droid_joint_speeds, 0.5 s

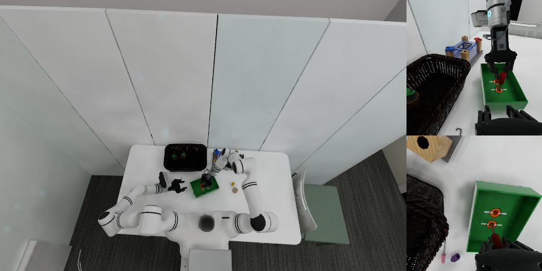R joints 99 105 -43 43 33 57 50, 288 19 91, -28 42 -87, -83 -55 0, 17. L joints 0 -76 -54 -92 -116 36 269, 272 144 111, 32 -71 -62, -91 -41 -1, 32. Camera -141 22 1462, 50 1 -86, 3 -100 1

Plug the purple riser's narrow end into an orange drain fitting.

[0.12, -0.21, 0.10, 0.51, 0.12, -0.35, -0.01, 1.00, 0.00, 0.00, 0.00, 0.00, 0.00, 0.00, 0.00, 0.50]
